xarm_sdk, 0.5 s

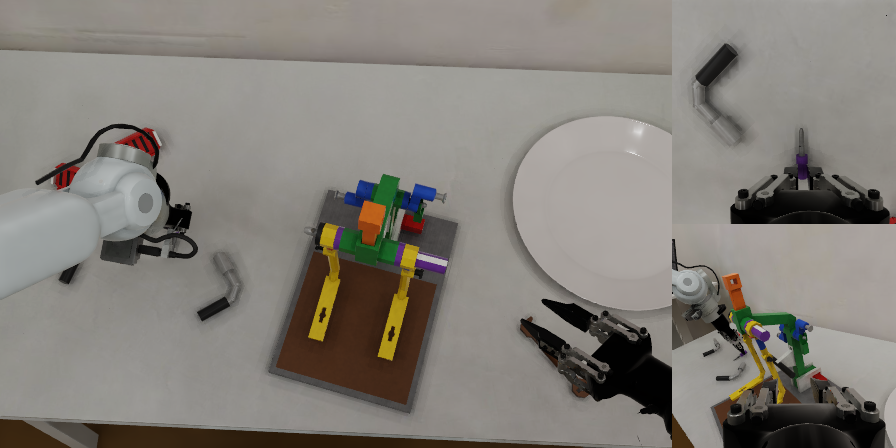R 418 -208 221, 59 72 -37, 72 -67 -16, 39. L 585 272 16, 29 -3 -96, 9 100 -1, 12. Camera 113 -1 1092, 42 3 -91, 8 -100 0
right.set_servo_cartesian([418.1, -208.4, 220.6, -156.2, -66.4, 25.1])
right.set_gripper_position(373)
left.set_servo_cartesian([585.1, 272.2, 16.4, -179.5, 16.7, 175.0])
left.set_gripper_position(113)

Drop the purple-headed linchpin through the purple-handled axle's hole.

right.set_servo_cartesian([418.2, -208.5, 220.7, -156.2, -66.4, 25.2])
right.set_gripper_position(383)
left.set_servo_cartesian([584.2, 271.9, 55.1, -179.5, 16.7, 175.0])
left.set_gripper_position(0)
